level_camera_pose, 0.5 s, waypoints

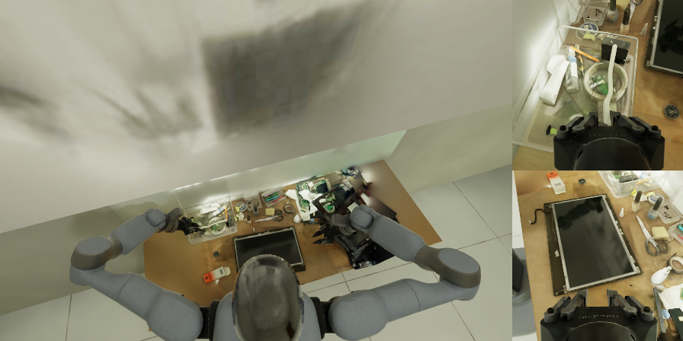R 250 1247 468, -53 85 3, 6 1 100, 29. L -317 1317 561, 48 84 25, 47 -1 -88, 19. Camera 1389, -2 82 57, 100 2 0
R562812367447585503506501600029 L421829390548584525547499412019

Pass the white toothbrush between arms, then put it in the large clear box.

R562812367447585503506501600030 L420835391548584526548500412000
